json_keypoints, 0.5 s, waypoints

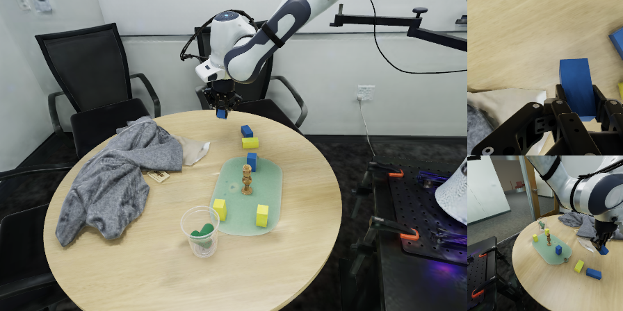R 701 -258 123, 14 -14 -98, -99 -1 -14, 30. Camera 405 574 651, 23 -73 -64, -96 -27 -3
{"arm": {"points": [684.5, -241.2, 240.6, 725.8, -258.0, 126.5, 676.6, -258.6, 119.6]}}

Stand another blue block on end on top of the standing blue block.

{"arm": {"points": [624.8, -227.7, 250.3, 640.8, -193.4, 136.0, 620.8, -194.0, 134.8]}}
